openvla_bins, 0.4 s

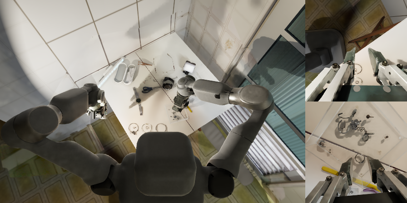R 171 41 1327, 0 39 92, -89 -41 18, 31. L -270 85 1182, 1 39 92, 12 -91 39, 26. Camera 1252, -1 -40 -92

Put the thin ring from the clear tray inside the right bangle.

128 128 130 128 128 128 66 128 128 128 128 128 128 76
